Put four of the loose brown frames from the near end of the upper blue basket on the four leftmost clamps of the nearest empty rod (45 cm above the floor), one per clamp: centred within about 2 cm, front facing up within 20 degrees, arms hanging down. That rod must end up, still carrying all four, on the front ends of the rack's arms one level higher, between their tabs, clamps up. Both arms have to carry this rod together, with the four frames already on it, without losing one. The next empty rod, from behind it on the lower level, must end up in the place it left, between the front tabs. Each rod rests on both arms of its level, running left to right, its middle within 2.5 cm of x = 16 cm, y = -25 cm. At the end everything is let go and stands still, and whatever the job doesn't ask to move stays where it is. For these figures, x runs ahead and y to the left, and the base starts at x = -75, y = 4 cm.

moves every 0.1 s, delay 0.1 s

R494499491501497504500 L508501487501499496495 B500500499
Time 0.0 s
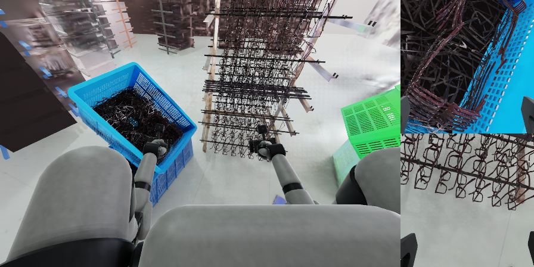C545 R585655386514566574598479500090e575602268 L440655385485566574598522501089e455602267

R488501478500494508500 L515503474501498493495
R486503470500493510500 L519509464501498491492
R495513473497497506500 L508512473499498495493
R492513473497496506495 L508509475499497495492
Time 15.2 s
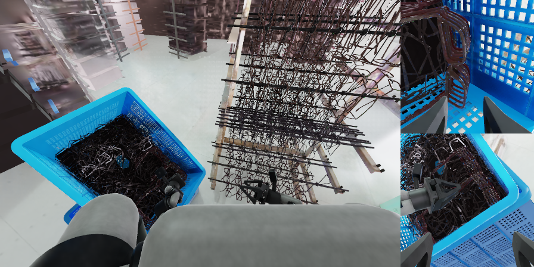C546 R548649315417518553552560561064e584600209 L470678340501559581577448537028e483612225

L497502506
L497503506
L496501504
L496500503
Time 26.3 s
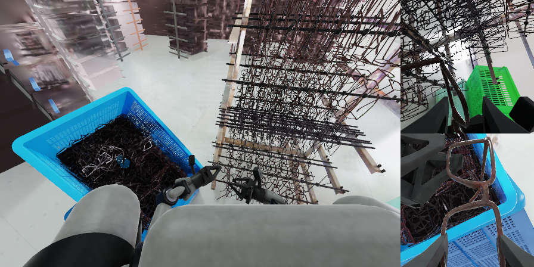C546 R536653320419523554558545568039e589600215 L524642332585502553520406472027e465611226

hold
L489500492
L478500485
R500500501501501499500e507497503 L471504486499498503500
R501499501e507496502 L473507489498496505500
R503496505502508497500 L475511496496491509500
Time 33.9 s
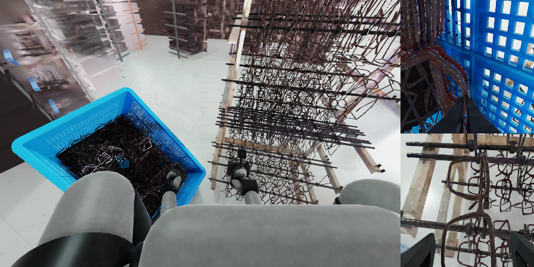C546 R551670355508559581599503489060e551613236 L466685359495560580576451542003e479613247

R495494477 L515487491
R497489473 L518480486
R496489471499497504500 L518474483501504495498
R496496474499494507500 L519474482502509491498
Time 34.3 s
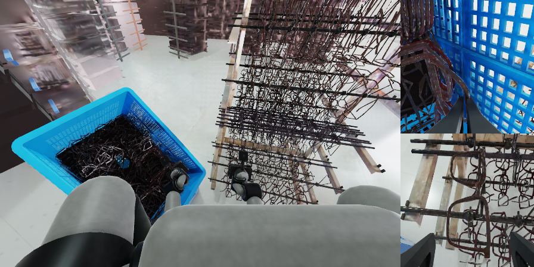C546 R550665348507559580599503489060e552613229 L471678356493561579576452544003e481613242

R496499479499493507500 L513475485502509492498
R498498481500492508500e505495479 L515474486503509492498e508498478
R496497481501490510500e509495479 L517470486503509492498e512498480
R498498481500491509500 L515471487503508492498
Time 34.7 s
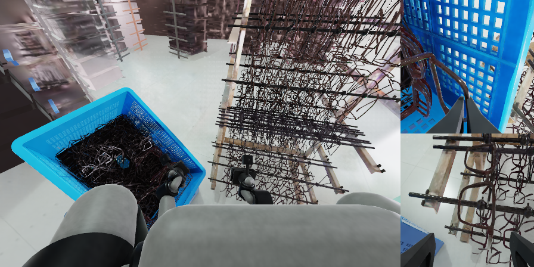C546 R550662342492557582599513500060e555611220 L476667351508559581575443534003e480613232

R497498480500490510500 L521473488503509490498
R497494480501489511500 L523474486503510490498
R498497482500492508500e523492486 L521480487503509492498e504498487
R495496481501490510500e526490486 L523484488504511490498e501498489
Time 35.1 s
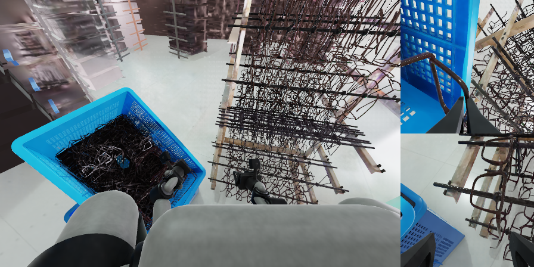C546 R550660335474554580596525514060e562609214 L483655347525553581571433522003e481613226

R497493478502487512500 L526486488504512488498
R500492475502486513500 L532486487505514486498
R495492474501486514500 L535489487506515487498
R496492475501487514500e526487489 L536493486505515487498
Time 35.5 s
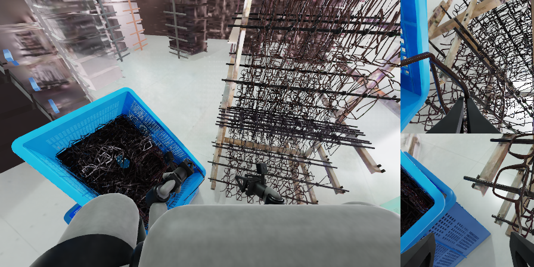C546 R550657328452545575586539532060e571605209 L493649343545541579562421506002e480612223

R497491476502487513500e527486492 L538494485504515486498
R498494475501486513500 L540494485504515486498e478498498
R499496473501486513500 L539492485505515486498e476499500
R499494476501487512500 L533492488505514488498
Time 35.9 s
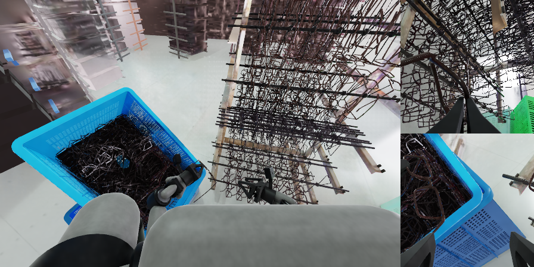C546 R549652320431531565570551550060e580601206 L507647338566526570546412490002e474612222

R499495480500490511500 L528492491505512490498
R499496484500492509500 L524492493504509491498
R499499490500496505500 L515495495502505494498
R500501494 L512496495502505495498
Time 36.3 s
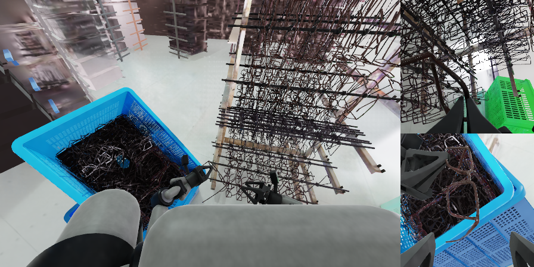C546 R549649314419520555555558560060e584599206 L516645334577514562533408480002e469612224

R499501496499499502500e506496500 L513495495502505495498
R499501495499499503500e507496500 L514495495502505495498
R500501496 L512496496502505496498
R498499497 L511497496501504496498
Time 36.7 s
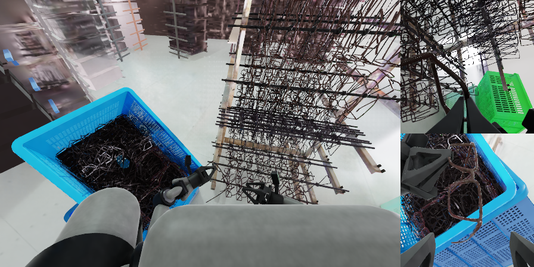C546 R549649313418519554554558561060e586598207 L520644333581508558526407476002e468612225

R498499497 L510496496501504497498
R498500496499499502500 L511496495502504496498e492499503
R498500496 L510496496502504496498
R498500497 L506498496500503497498
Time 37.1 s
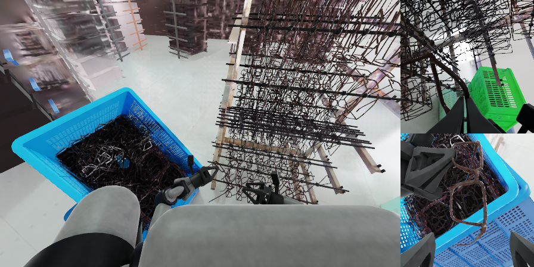C546 R549649312417519553553559561060e586598207 L523644332584504554522406473002e467612226

R499501498 L504497498
R499501498 L504497498
R499501498 L504498497
R499501498 L504498497
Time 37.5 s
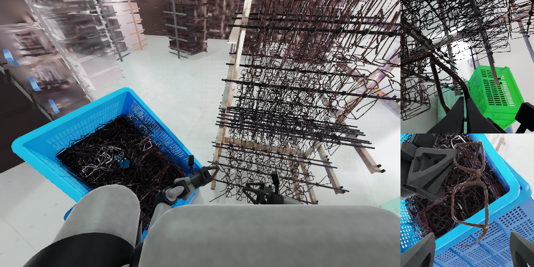C546 R549649312417518553552559561060e586598207 L523643332584504554521406473002e466612227

R499501498 L504498497
R499501498 L503498498
L502499498
hold
